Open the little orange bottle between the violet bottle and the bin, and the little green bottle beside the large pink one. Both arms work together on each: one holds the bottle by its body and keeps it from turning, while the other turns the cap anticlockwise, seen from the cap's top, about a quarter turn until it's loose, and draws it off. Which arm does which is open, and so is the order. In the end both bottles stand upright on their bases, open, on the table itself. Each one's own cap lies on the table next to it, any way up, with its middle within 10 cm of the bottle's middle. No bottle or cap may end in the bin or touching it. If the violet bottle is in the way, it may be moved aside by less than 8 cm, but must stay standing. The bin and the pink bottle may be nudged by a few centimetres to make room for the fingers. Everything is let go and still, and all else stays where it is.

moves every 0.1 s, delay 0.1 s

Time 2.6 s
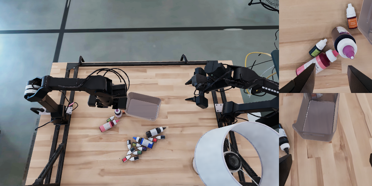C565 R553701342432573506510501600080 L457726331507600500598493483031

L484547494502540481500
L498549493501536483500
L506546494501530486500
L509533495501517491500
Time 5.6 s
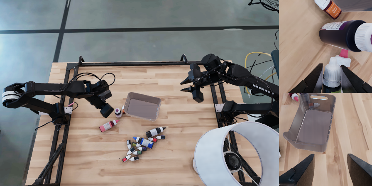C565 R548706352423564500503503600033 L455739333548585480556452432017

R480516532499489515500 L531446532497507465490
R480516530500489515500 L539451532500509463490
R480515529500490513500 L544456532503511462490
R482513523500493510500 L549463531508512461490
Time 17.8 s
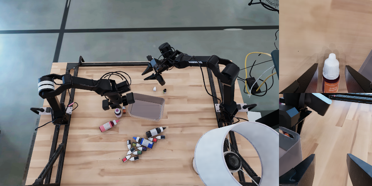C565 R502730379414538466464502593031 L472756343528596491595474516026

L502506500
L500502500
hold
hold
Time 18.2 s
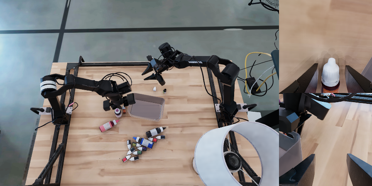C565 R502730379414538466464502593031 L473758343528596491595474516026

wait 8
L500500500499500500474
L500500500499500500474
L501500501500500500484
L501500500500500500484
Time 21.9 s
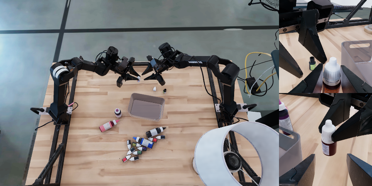C565 R502730379414538466464502593031 L496726376590515459459497409017

R494503497501499504500
R486506495502498509500
R485507494501498507500
R487507495500499504500
R488504496
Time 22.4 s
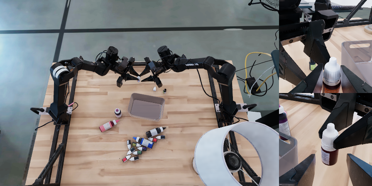C565 R497732377412531465462498592031 L496726376590514459459497409017

R489504496
R494502498
R498501499
hold
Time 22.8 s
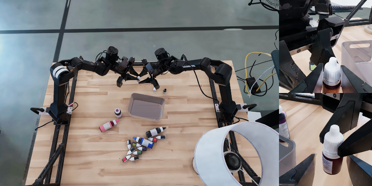C565 R494734376412531464462497592031 L496726376590514459459497409017

hold
hold
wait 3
R500500500500500500469
R500499500500500500469
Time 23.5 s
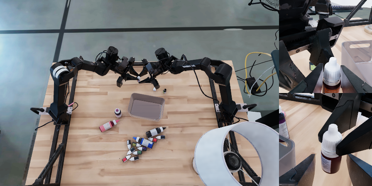C565 R494734376412530465462497592026 L496726376590514459459497409016

R500500500500500500481
R500500500500500500481
R500499500500500500481
L500500500500493501490
L500499501500487500490
L500500501499475500490
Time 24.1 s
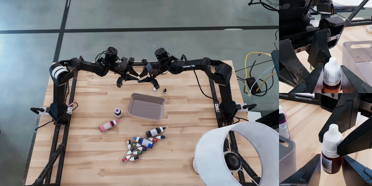C565 R494734376412531464462497592020 L496726376592515463463497407016

L501500501499467500490
L500500502499461500490
L499500503500460500490
L499499502500460500490
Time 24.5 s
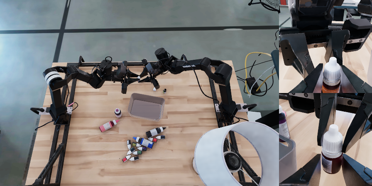C565 R494734376412531464462498592020 L496726377598516508509498400016

L499500502499460500490
L498500502499460500490
L498501501499460501490
L498500502500461501490
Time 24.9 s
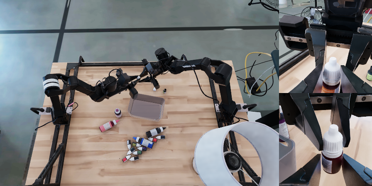C565 R494734376412531465462497592020 L496726378579517559560500420016

L498499501500463500490
L498500500500473500490
L498499500500481500490
L499496501500491501490
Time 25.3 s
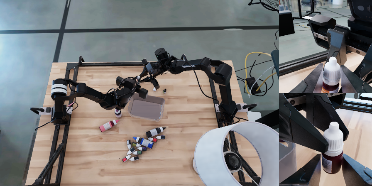C565 R494734376412531464462497592020 L495725378546516587589502453016

L500490500500497500490
L499487500
L500486500
L500491500
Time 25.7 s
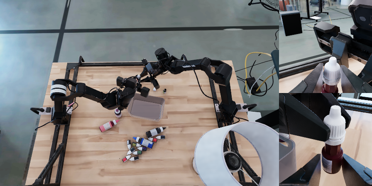C565 R494734376412531465462497592020 L495722378541516590591501458016

L500497500
hold
hold
R497504504500502499490 L493503501498502506490
R494508508500503499490 L485506502497503512490
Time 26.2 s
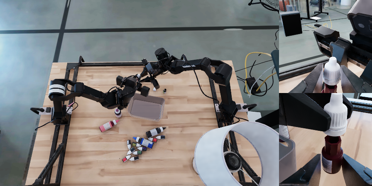C565 R494734376412531465462497593020 L495720378541517590591502458017

R490517514499509499490 L478515510492507522490
R488524519499514498490 L474523517488511530490
R487533520499518497490 L472529521479513536490
R488539519498521497490 L474531520473513538490
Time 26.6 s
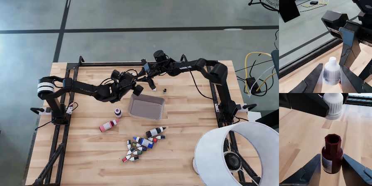C565 R490741382408533478476499597020 L486727382541543580581524446017

R492536513498517498490 L476534518466510535490
R496529507498512499490 L478536517462508531490
R499519503500506499490 L481539513459504525490
R500514501 L484540511459501520490
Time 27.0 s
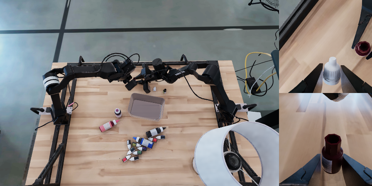C565 R487754386407535496496500600020 L476741390518589542561523424016

R500510499 L490536505467499513490
R500509500 L495531502475498508490
R500508500 L498522500487499504490
R500508500 L500515500495500501490
